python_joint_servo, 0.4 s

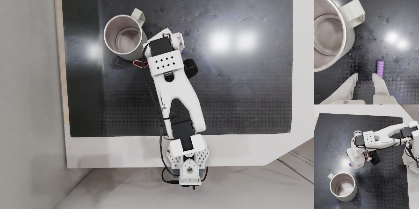R joints -13 18 -10 72 -71, 249 53 75, 19 5 -98, 49 -87 5, 21. Camera 150 31 563, -8 8 -99, -3 -100 -8
arm.servo_j([-0.233, 0.314, -0.182, 1.264, -1.239])
arm.gripper.move(0.021)

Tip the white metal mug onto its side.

arm.servo_j([-0.434, -0.137, 0.159, 1.100, -1.365])
arm.gripper.move(0.022)
